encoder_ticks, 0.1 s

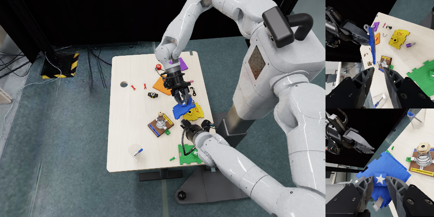R joints -8 -31 -23 -107 95 40 29, 280 -58 206, -25 72 -65, 60 -41 -68, 30. L joints 0 -15 39 -128 10 -4 -11, 300 61 205, 26 -73 -63, -56 42 -71, 22. Camera 428 470 1071, -4 -50 -86, -100 9 0
1960,1700,1791,831,3127,2503,2384,30,2051,1873,2497,593,2166,2003,1921,22

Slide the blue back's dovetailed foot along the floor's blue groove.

1954,1687,1794,830,3128,2489,2383,0,2054,1883,2498,591,2157,2000,1927,22
